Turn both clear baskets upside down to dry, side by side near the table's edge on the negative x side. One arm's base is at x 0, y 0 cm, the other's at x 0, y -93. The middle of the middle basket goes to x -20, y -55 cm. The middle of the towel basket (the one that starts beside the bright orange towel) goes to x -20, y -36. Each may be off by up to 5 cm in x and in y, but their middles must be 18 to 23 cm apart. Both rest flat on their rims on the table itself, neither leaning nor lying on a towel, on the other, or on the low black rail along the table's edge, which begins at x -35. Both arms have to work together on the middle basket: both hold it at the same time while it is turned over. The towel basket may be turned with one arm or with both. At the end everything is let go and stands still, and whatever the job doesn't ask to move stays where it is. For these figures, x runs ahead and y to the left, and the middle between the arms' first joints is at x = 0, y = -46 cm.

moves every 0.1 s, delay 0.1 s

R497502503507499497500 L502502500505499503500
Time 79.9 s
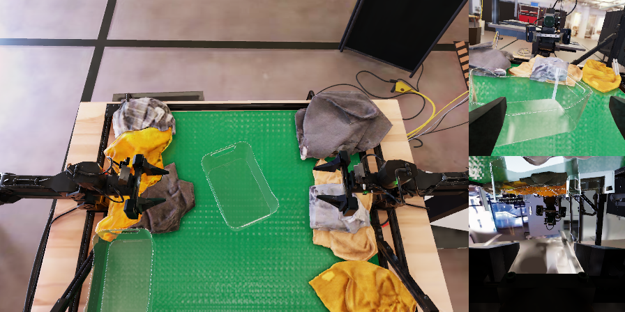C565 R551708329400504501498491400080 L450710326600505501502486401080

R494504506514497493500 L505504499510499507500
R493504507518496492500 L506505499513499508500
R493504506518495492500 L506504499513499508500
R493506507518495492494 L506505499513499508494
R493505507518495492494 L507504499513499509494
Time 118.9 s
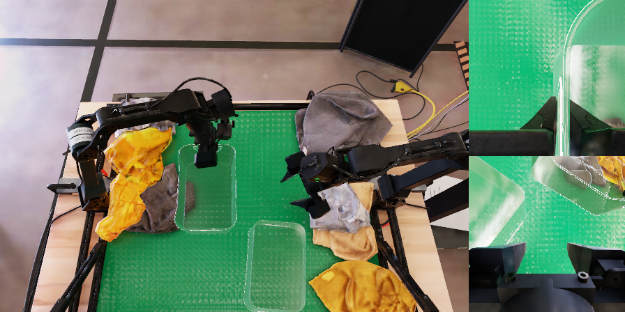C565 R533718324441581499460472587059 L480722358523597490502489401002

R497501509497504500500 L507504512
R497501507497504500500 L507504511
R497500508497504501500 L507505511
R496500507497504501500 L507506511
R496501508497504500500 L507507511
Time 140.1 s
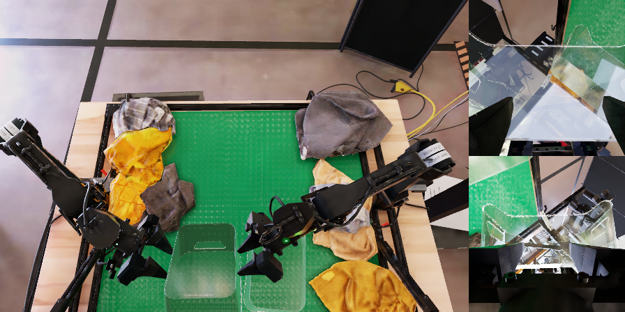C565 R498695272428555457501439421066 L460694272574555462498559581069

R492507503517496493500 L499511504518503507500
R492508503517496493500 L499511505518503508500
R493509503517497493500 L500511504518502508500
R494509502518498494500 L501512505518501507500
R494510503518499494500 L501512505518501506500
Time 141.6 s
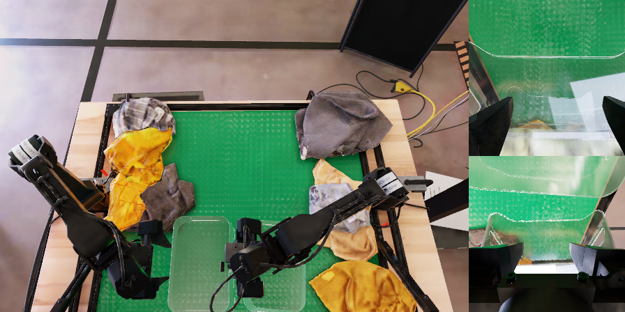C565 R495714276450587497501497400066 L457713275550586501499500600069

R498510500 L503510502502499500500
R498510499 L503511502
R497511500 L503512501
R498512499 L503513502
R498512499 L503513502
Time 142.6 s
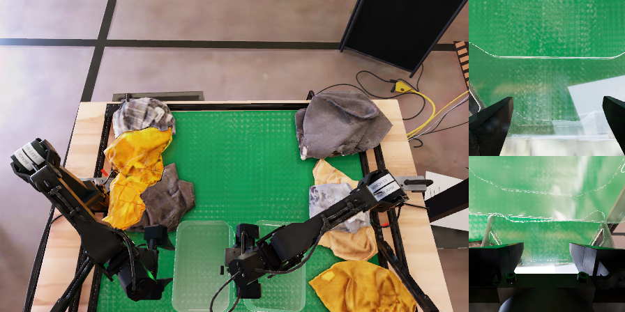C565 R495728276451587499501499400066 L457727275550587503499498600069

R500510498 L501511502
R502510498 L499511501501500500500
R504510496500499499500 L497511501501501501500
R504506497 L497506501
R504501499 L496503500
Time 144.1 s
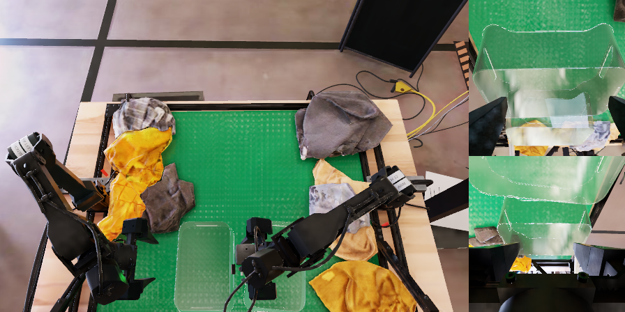C565 R501707275451587498503500400078 L449707275550587504498497600079

hold
hold
hold
hold
hold
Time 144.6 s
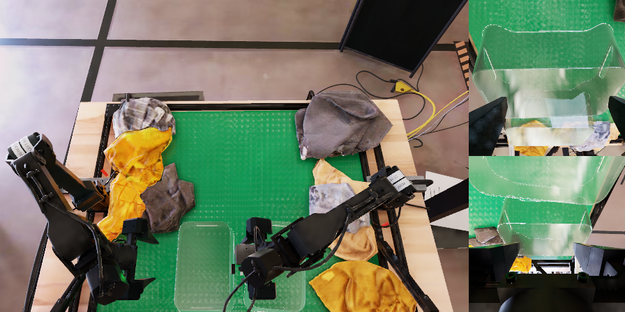C565 R501707275451587498503500400078 L449707275549587504498497600079

hold
hold
hold
hold
hold
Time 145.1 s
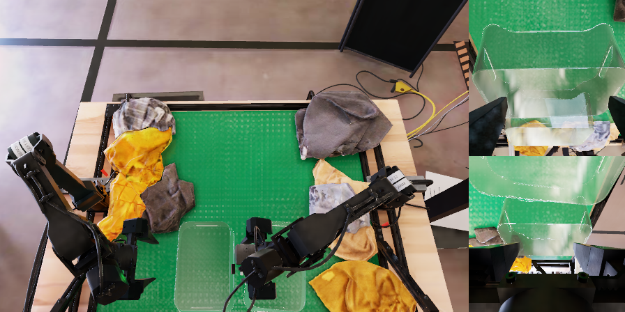C565 R501708275451587498503500400078 L449707275549587504498497600079

hold
hold
hold
hold
hold
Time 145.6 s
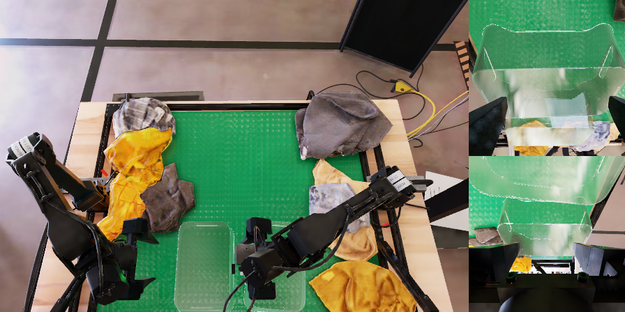C565 R501708275451587498503500400078 L449707275549587504498497600079

done
